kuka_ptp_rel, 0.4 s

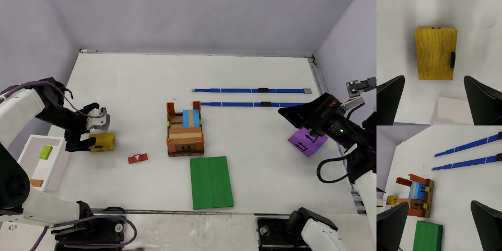R joints -24 57 38 -7 -50 22, 300 -286 215, 83 47 -29, 19 -73 -65, 91. L joints 14 96 66 -64 21 99, 281 354 74, 5 -37 -93, -99 -13 0, 86. Camera 9 3 706, 45 1 -89, 2 -100 -1

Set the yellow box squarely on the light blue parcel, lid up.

R: GRIP(92.2)
L: PTP_REL {A1 -0.22, A2 -0.02, A3 -0.20, A4 -0.05, A5 0.07, A6 -0.19}
L: GRIP(85.6)
